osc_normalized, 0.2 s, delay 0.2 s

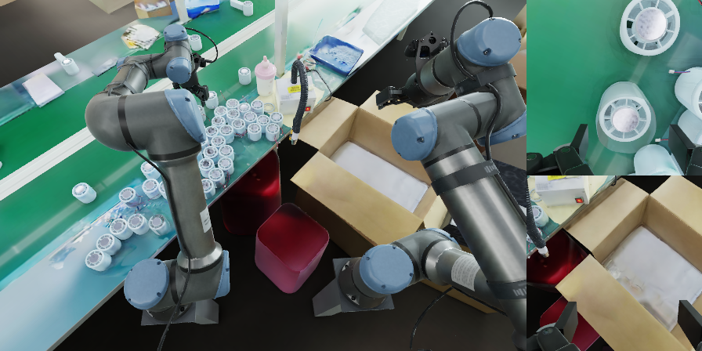R 375 -363 405, 45 0 -90, 0 -100 0, 87. L 733 257 96, -1 0 -100, -34 -94 0, 73. Camera -144 19 954, 51 -3 -86, -6 -100 0

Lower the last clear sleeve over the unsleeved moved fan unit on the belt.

[0.000, 0.000, 0.000, 0.000, 0.000, 0.000, -0.99, 0.001, 0.000, 0.003, 0.000, 0.000, 0.000, -0.66]
